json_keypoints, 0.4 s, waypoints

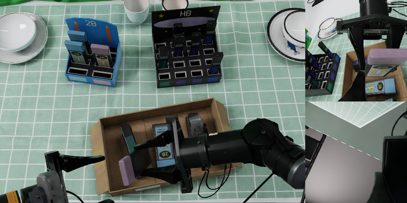R 161 22 202, -5 93 -36, -87 -22 -44, 44. L 105 95 261, 38 -85 -37, -88 -20 -44, 73. Camera 4 -2 851, 39 2 -92, 1 -100 -1
{"right": {"points": [167.0, -89.9, 245.3, 188.8, 28.8, 215.7, 132.5, 14.5, 187.5]}, "left": {"points": [59.5, 196.4, 305.9, 64.6, 85.5, 240.9, 145.7, 104.1, 281.5]}}

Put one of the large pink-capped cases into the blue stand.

{"right": {"points": [166.7, -89.9, 245.5, 168.7, 24.0, 206.2, 151.2, 19.5, 197.5]}, "left": {"points": [73.7, 159.3, 303.4, 87.4, 49.0, 242.3, 158.1, 68.0, 278.8]}}
